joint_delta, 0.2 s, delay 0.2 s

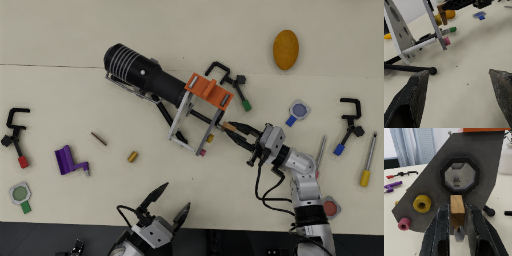R joints -26 -30 12 19 35 -6 57, 332 -67 113, 47 88 1, 88 -47 -1, 11. L joints 28 39 -27 -42 9 0 0, 182 49 89, 79 -58 -19, -61 -72 -33, 59. Camera 144 13 840, 25 1 -97, 3 -100 0

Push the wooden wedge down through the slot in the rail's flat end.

R493496499511497500499489 L500500500500500500500501
